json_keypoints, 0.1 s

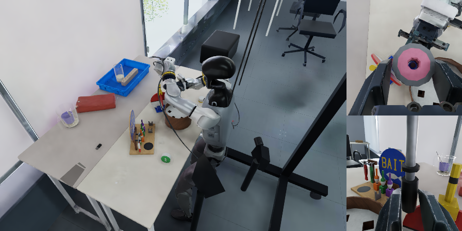R 302 -120 159, 49 87 9, 87 -49 4, 17. L 296 -126 253, 0 -62 -78, -100 6 -5, 40. Camera -102 813 966, 26 -66 -70, -93 -38 1
{"right": {"points": [243.5, -224.7, 148.1, 286.1, -111.5, 158.2, 318.0, -129.5, 159.6]}, "left": {"points": [296.1, -51.1, 347.2, 266.3, -124.1, 251.8, 326.5, -127.4, 254.6]}}

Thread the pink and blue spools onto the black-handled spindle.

{"right": {"points": [243.6, -224.7, 148.0, 293.3, -115.6, 158.5, 310.7, -125.4, 159.3]}, "left": {"points": [297.0, -50.8, 338.8, 285.6, -125.3, 244.9, 305.5, -126.6, 245.6]}}
